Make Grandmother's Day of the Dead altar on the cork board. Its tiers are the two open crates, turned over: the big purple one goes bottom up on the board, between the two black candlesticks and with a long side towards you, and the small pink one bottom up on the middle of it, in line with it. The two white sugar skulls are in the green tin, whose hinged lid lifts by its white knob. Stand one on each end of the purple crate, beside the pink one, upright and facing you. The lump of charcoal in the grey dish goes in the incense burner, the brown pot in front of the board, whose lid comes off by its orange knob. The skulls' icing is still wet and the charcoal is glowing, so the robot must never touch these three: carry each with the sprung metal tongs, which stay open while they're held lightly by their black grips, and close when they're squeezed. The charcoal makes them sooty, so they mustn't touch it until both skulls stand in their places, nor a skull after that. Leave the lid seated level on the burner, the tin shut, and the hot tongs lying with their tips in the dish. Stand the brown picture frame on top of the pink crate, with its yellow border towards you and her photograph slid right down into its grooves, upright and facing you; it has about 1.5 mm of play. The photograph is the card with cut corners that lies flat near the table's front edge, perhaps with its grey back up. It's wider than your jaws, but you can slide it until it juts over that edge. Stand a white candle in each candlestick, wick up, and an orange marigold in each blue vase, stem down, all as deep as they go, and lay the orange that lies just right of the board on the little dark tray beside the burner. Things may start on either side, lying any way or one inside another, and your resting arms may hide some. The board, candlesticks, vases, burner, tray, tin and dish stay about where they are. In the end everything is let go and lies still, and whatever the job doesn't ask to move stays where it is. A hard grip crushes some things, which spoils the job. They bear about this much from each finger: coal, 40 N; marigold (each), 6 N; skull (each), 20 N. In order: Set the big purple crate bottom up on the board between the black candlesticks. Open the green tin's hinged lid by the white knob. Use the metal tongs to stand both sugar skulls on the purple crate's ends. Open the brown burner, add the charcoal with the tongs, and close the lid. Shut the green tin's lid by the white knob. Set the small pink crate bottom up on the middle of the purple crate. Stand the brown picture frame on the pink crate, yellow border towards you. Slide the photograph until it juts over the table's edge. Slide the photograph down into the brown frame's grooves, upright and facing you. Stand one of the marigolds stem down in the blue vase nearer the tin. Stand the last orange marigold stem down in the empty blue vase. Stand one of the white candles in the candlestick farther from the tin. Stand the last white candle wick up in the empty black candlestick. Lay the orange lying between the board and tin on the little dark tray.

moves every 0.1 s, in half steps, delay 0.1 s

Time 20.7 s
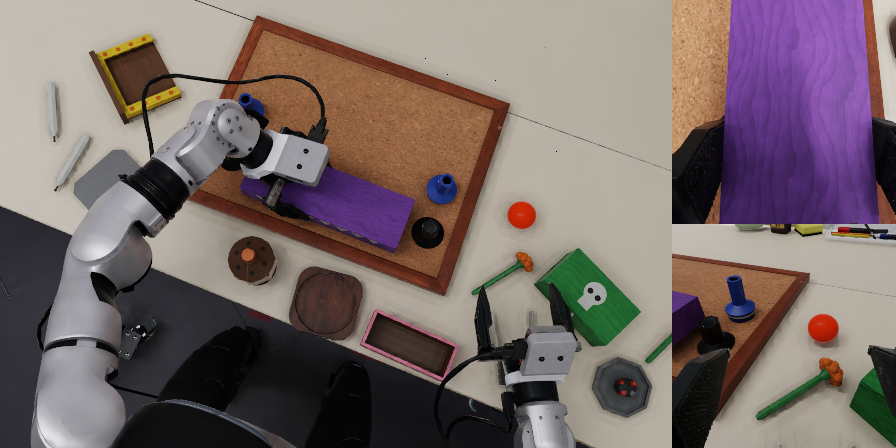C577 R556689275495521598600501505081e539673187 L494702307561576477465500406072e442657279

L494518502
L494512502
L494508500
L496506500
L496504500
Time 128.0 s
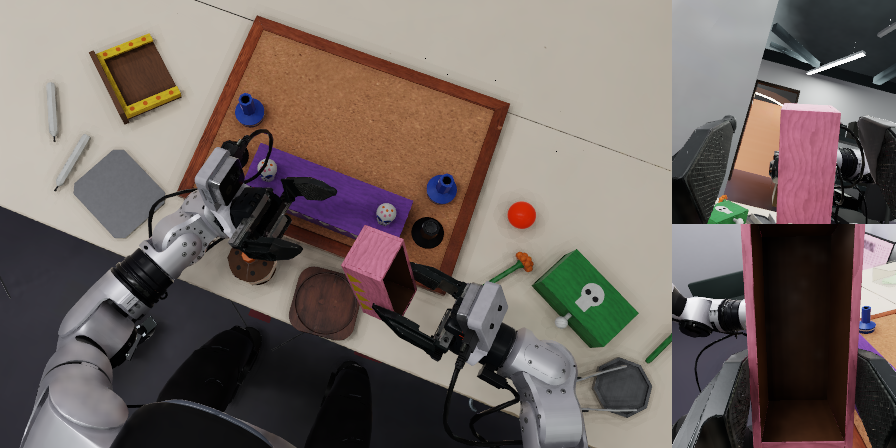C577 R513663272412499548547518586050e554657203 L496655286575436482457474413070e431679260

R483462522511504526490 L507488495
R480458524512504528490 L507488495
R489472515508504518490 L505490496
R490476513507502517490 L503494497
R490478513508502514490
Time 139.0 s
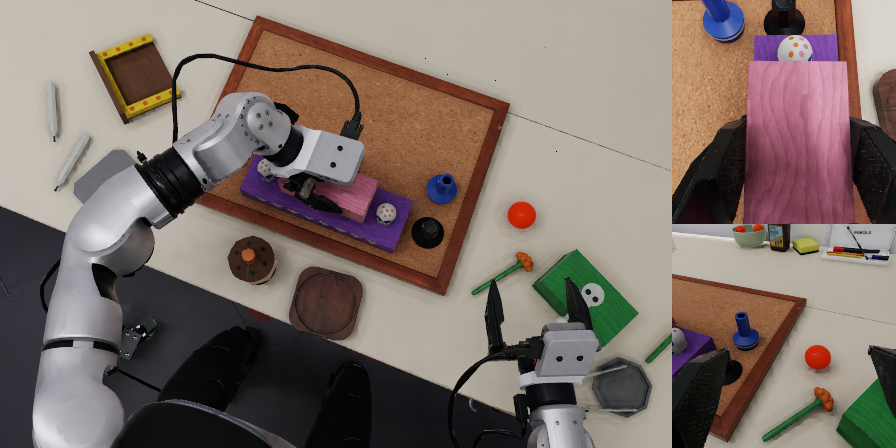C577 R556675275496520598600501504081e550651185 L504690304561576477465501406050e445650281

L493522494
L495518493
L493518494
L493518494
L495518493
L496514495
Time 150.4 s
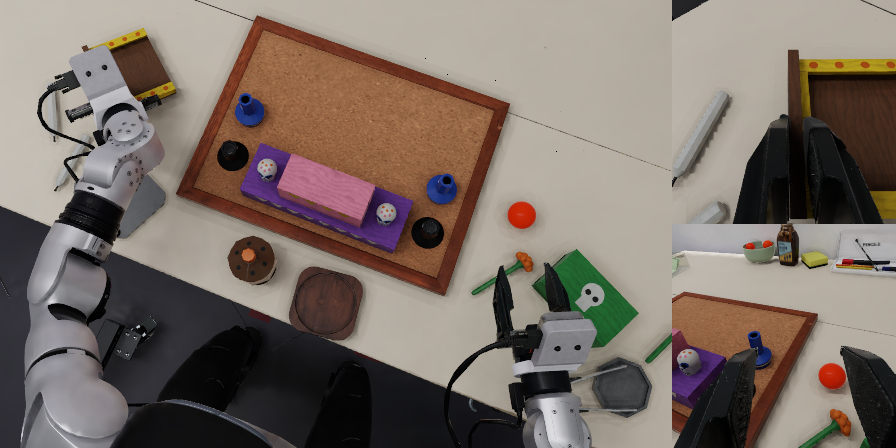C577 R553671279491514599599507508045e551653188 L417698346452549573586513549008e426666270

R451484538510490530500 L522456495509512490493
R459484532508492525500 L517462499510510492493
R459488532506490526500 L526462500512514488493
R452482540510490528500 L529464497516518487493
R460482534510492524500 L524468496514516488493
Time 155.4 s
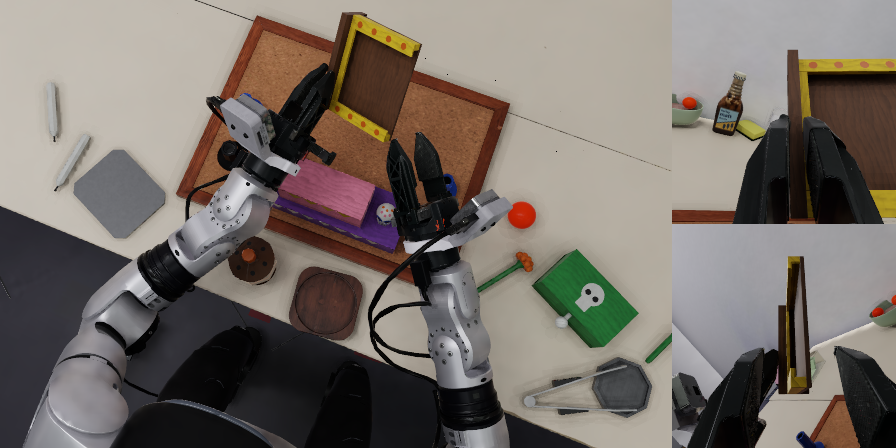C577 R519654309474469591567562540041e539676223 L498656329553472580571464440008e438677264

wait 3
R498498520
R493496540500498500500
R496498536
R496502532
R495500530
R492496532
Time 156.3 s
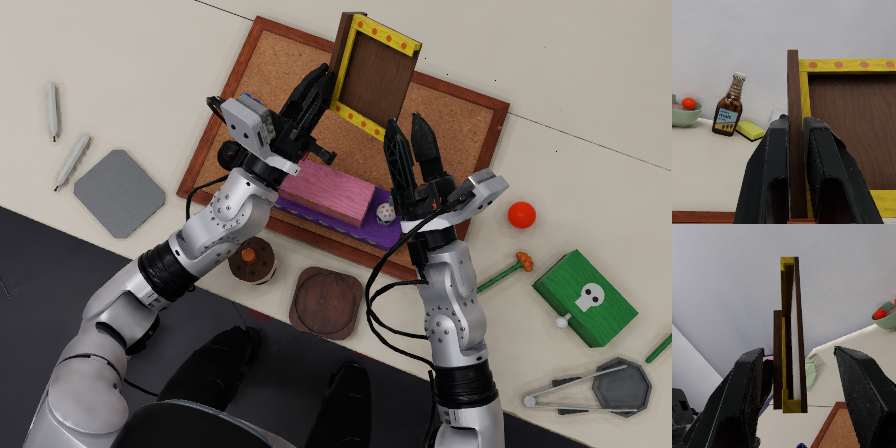C577 R518652316474468591566563541041e537675228 L498656329553472580571464440008e438677264

R496498521498498496500
R494498518
R494496516
R494494518
R494494518
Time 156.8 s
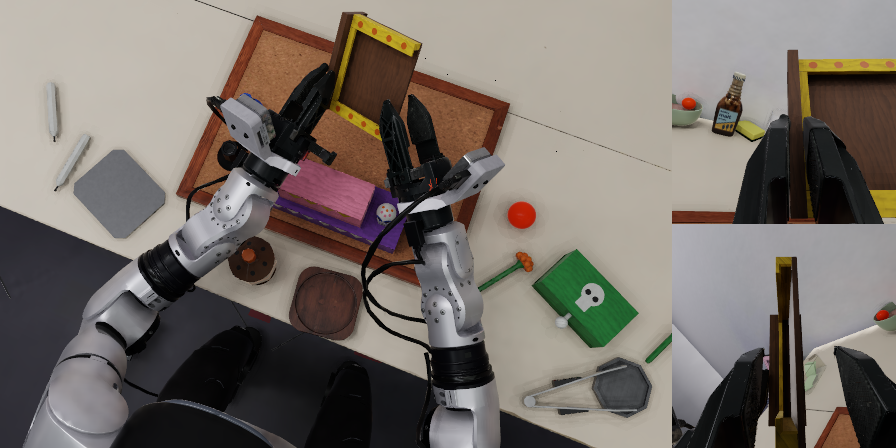C577 R517652320473469591567563541041e536673232 L498656329553472580571464440008e438677264

R494492518
R494494516
R496494510
R496496506
R496496502
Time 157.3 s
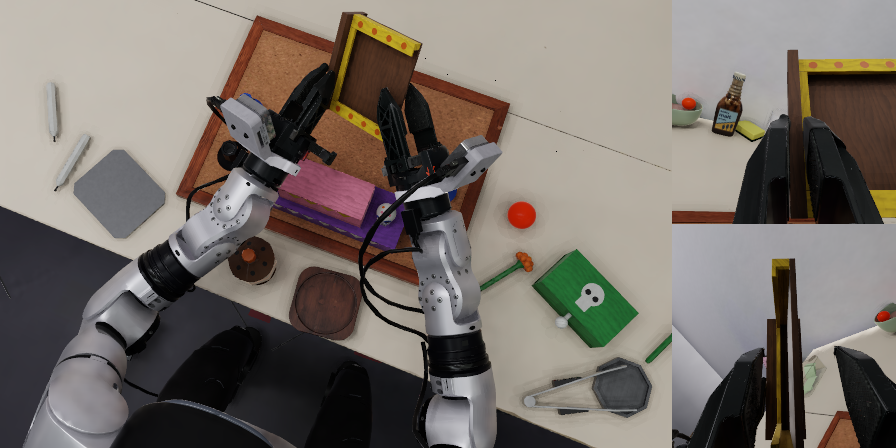C577 R517652323473470591567563540041e535672234 L498656329553472580571464440008e438677264

R496494502
R496494502
R496494502
R496496502
hold
hold
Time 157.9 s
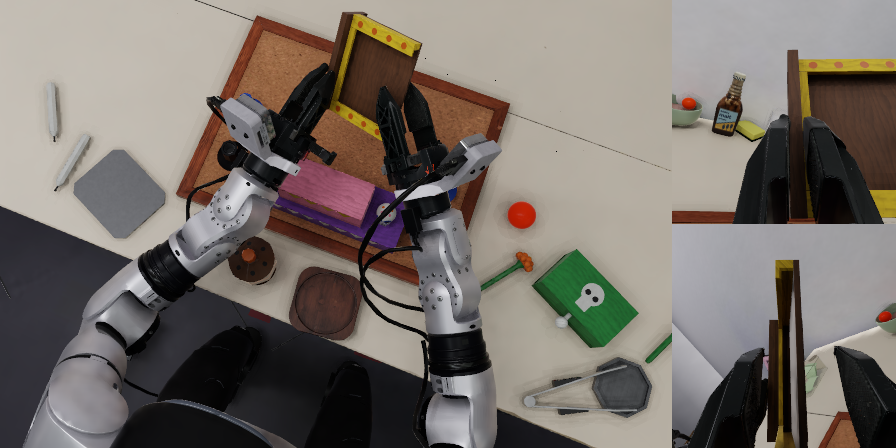C577 R516651323473469591567562541041e535672235 L498656329553472580571464440008e438677264

hold
R500500500500500500460
R500500500500500500460
R500500500500500500474
R500500500500500500494
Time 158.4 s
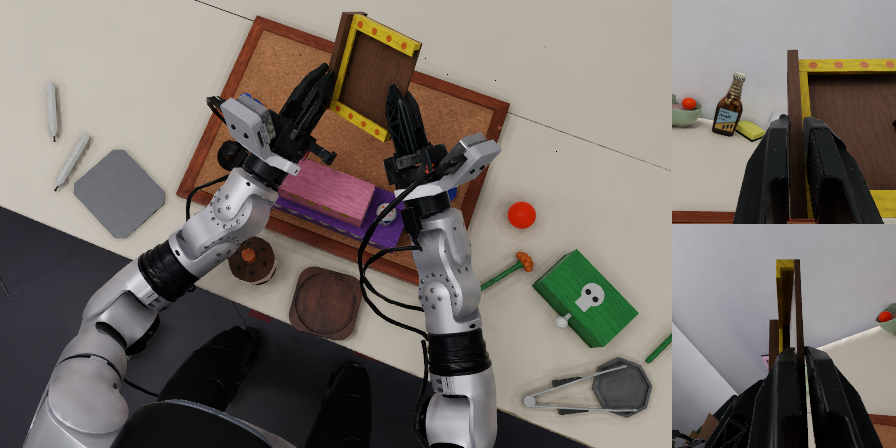C577 R516651323472469591567562541005e535672235 L498656329553472580571464440008e438677264

hold
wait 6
L500500500500500500540
L500500500500500500540
L500502500501500502540
R499496498 L500502500501500502540
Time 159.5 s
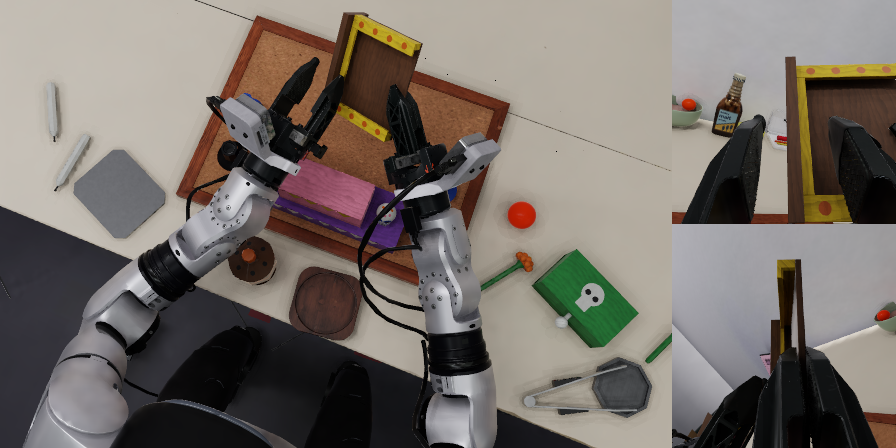C577 R516652323473470591567562540004e535672235 L498656329553471580571464440050e438677264

R499496498 L500502500501500502531
L500502500498500501516
hold
hold
hold
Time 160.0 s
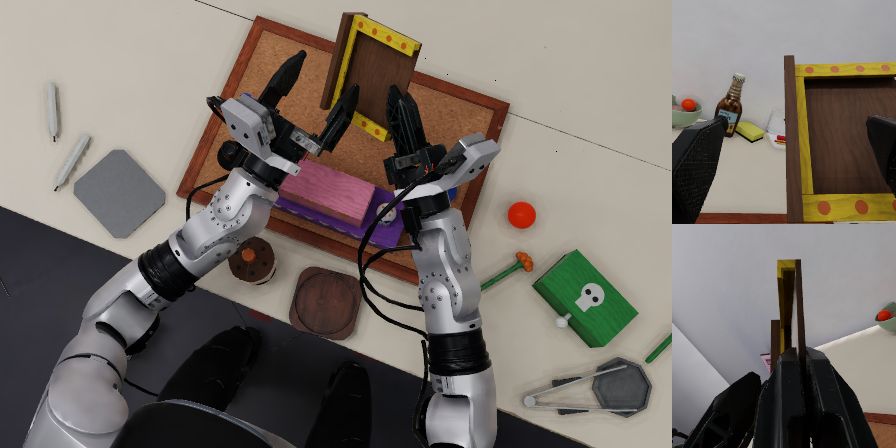C577 R516651323472470591567562541004e535671235 L498656329553472580571465439080e438677264

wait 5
R497502499498492490497 L482508477
R495504498495482478497 L464516454501500502500
R493506499493482479497 L466516456
R490510498492480475497 L458506468501502508500
R490510498492476471497 L442500481501500517500
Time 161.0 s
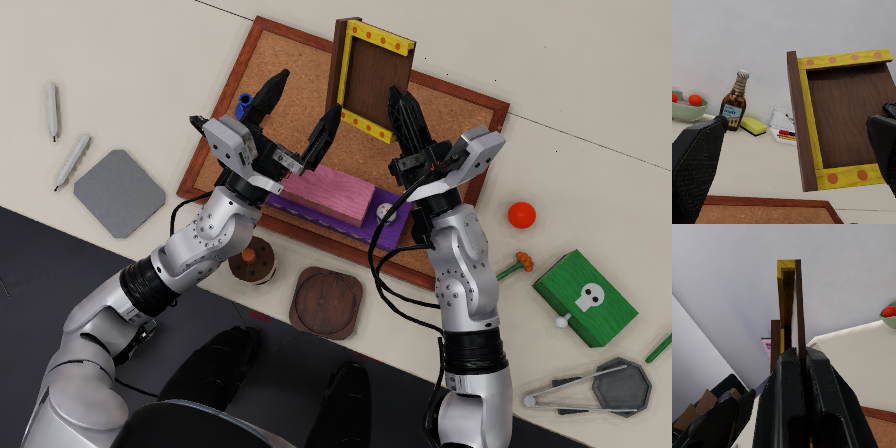C577 R515651322460475588570554547004e539667235 L492657323554472579572467439080e429677260

R490510498490474465497 L424504488496502526500
R490516496490474465497 L420504496494502526500
R492516497491484478497 L445506499494502518500
R495516498492484480497 L443508504494502518500
R494510496493482477497 L431514507493504525500
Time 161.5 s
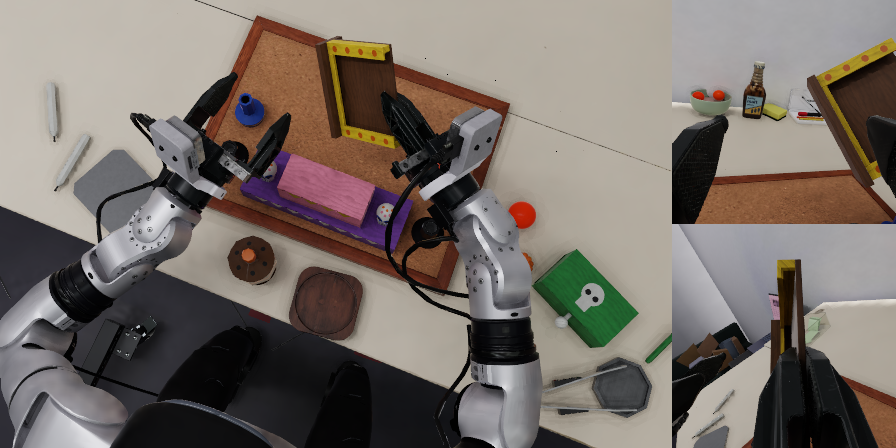C577 R513652321442488581572541557004e542660238 L479657322559482579576479438080e415671257

R499508498494486476497 L434516508493502525500
R498512494493486477497 L435520505491504521500
R495514493494482474497 L429530501490506524500
R496510495494484476497 L430532503492504523500
R498512494493486477497 L433532500493506520500e474472468
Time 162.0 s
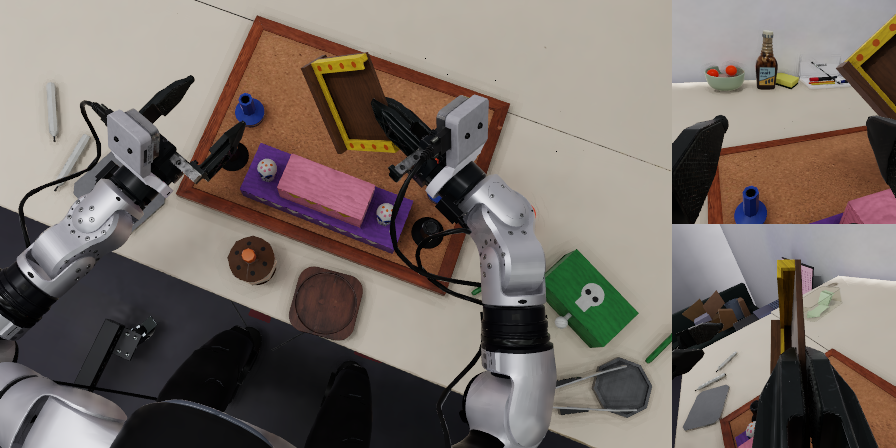C577 R510653320430502572569529566004e543654240 L465662322565499576575491435080e405661252

R495512493492486475497 L430538494491506521500
R497510493493486477497 L433540495491504521500
R495514493493486477497 L439544493491506521500
R494514492494486476497 L441552488491508521500
R495512493494486476497 L441556488491508521500
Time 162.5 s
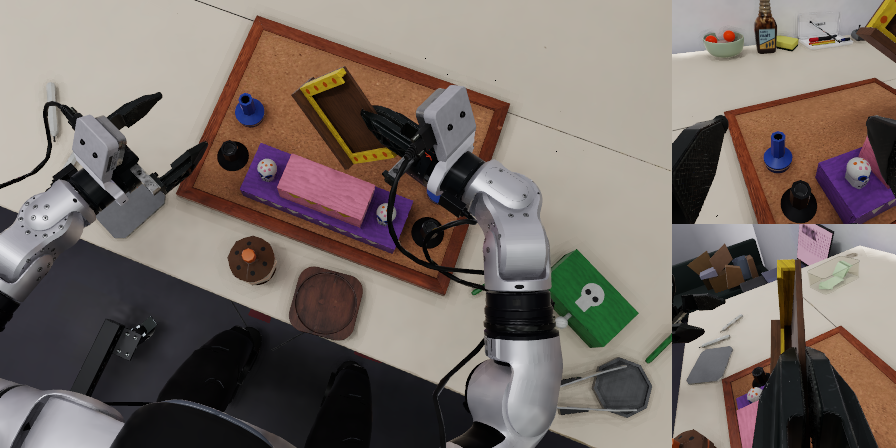C577 R507655317423518561564520574004e542648243 L454671319570514570571496430080e401656247

R488514488493482473497 L458534494497504514500
R486516486491480469497 L474516500499500507500
R482518482492478464497 L483508501
R482522482491478463497 L484506502
R482520482492480464497 L484506502
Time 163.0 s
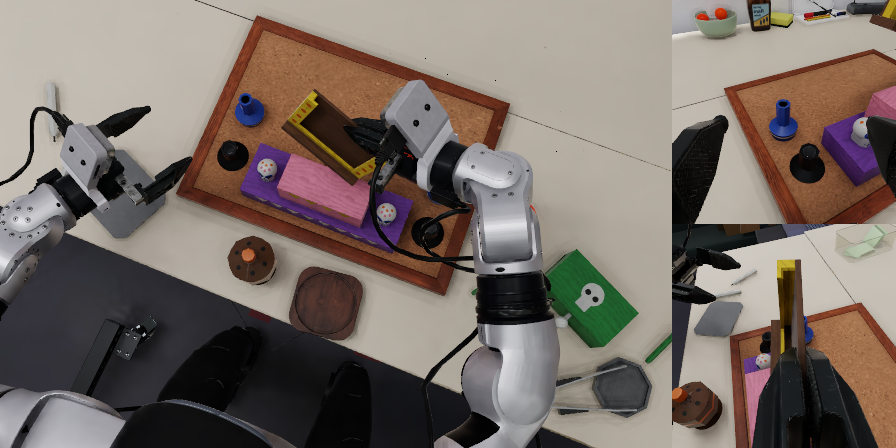C577 R502657314420538546553509585004e539642246 L449676318572520566568498427080e400655245

R483518485492482471497 L484506502
R491516489494488476497 L488502503
R494512492496492480497 L493500503
R495508493498494484497 L496500502
R491504495496494486497
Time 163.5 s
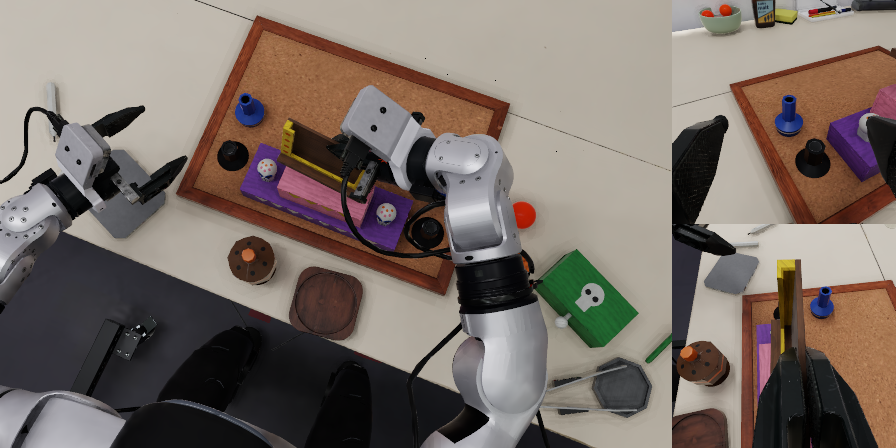C577 R497661310424556533541503591004e536638249 L448676318571521567569499428080e400654245

R491504495496494486497
R494504496496494486497
R499504498498498490497
hold
R507496506
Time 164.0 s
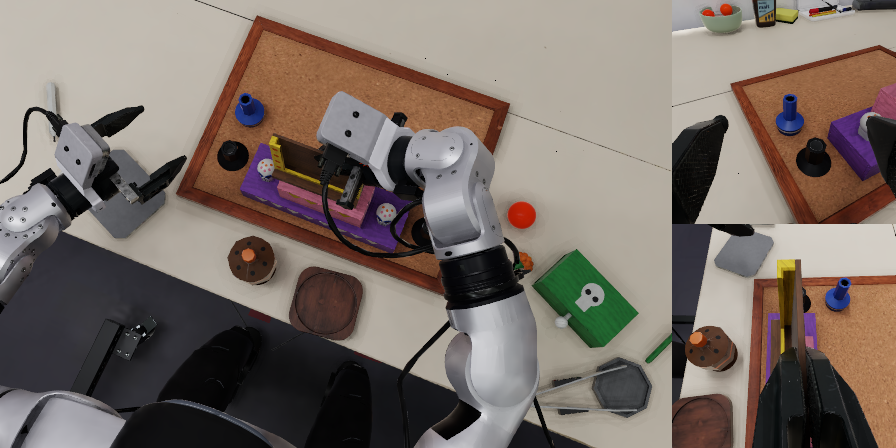C577 R494663307426563526534501594004e534637250 L447676318571521567569499428080e400654245

R508496508
R508496508
R507496506
R503496503
R502498504
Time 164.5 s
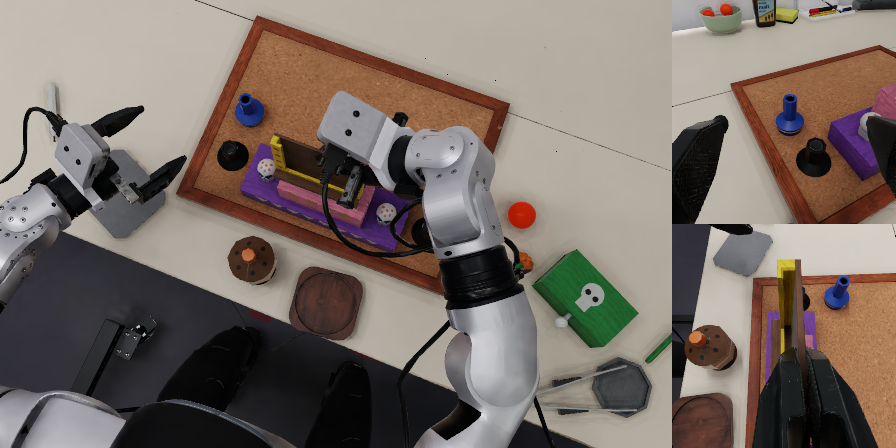C577 R495663308427563526535501594004e534636250 L447676318571521567569499428080e400654245

R501498502
hold
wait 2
R504512500
R506520500502500499497
R508526499
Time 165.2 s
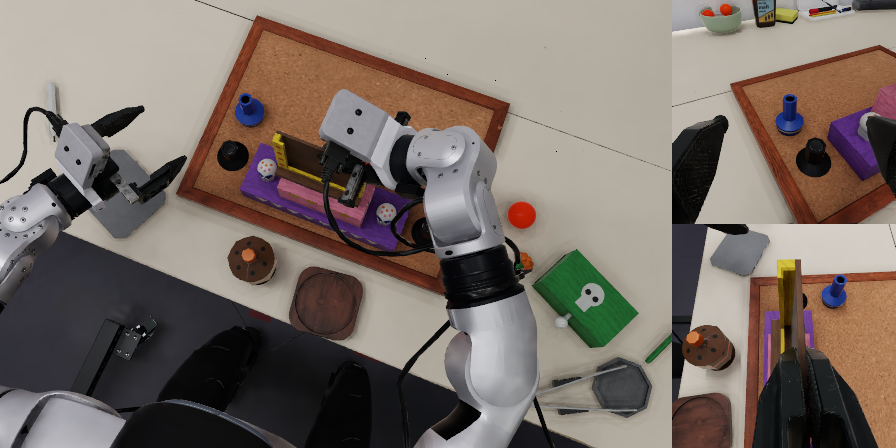C577 R496664308428563527536501593004e534637250 L447676318571521567569499428080e400654245

R507522497502500499497
R503520497
R501520497
R501520497
R502520499501500502497
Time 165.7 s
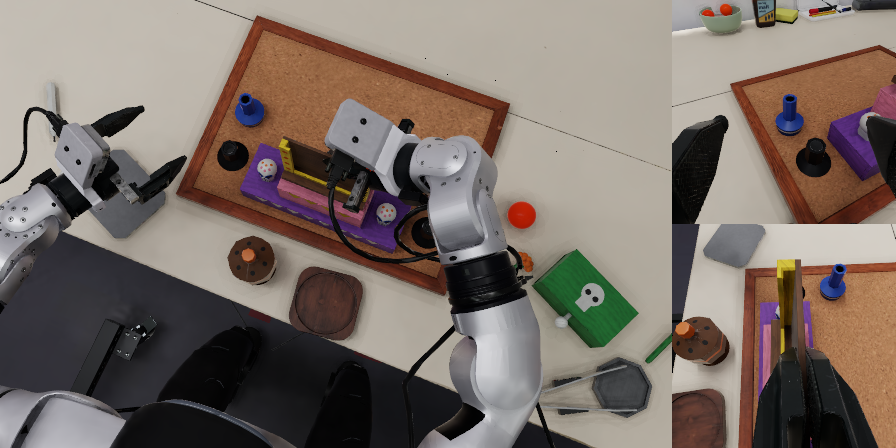C577 R497667308428563528537500593004e536639249 L447676318571521567569499428080e400654245

R501518497
R501512497
R499506498
R499504498
R499506498
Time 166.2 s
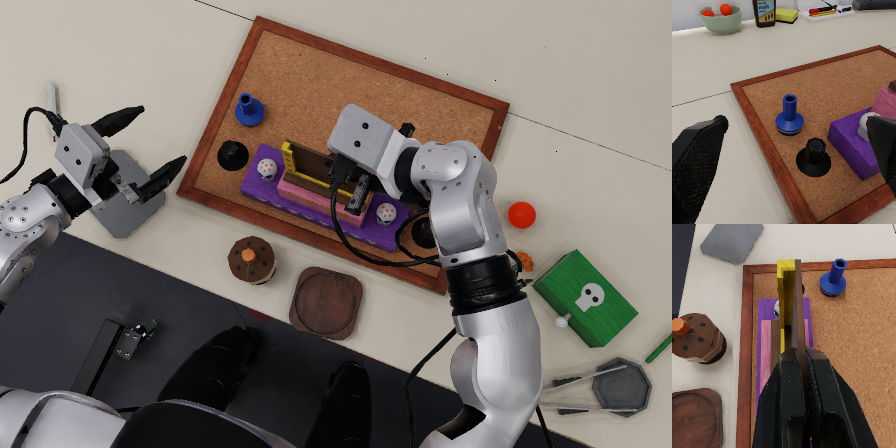C577 R497669308428563529537500593004e536641249 L447676318571521567569499428080e400654245

R499504498
R499504498
R499504498
hold
hold
R499502498500500500540
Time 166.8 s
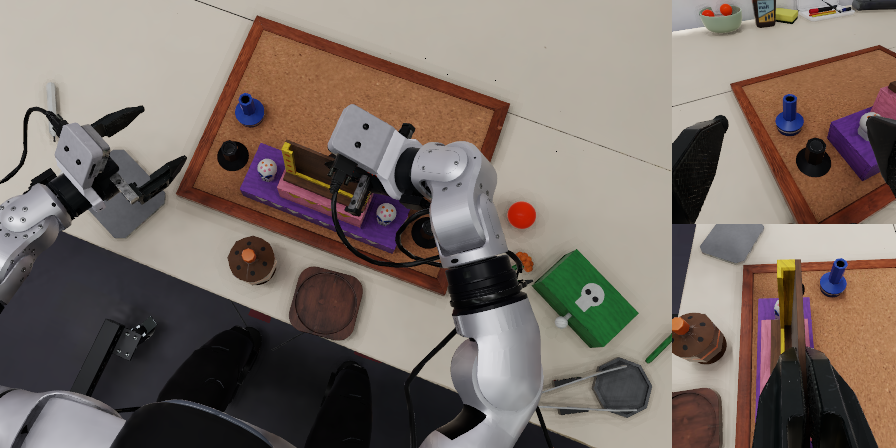C577 R497670308428563529537500593004e536641249 L447676318571521567569499428080e400654245

R499502498500500500540
R500500500500500500540
R501500502500502500540
R503500501500502500535
R501500502500500500520
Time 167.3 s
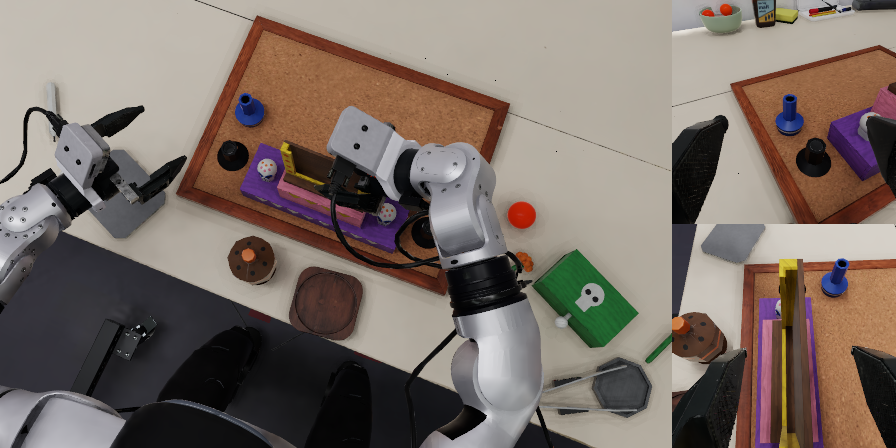C577 R497670308428563529537500593075e536641248 L447676318571521567569499428080e400654245

R500500500499500498506
hold
hold
hold
hold
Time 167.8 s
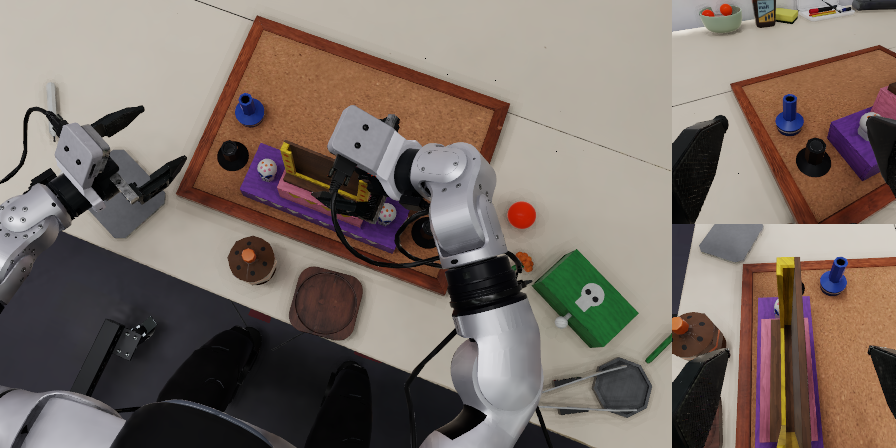C577 R497670308428563529537500593081e537641248 L447676318571521567569499428080e400654245

hold
hold
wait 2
R522484491 L491512499489498511481
R544466480501502502500 L481526497480498524481
R558468472504510505500 L476534495469498530490
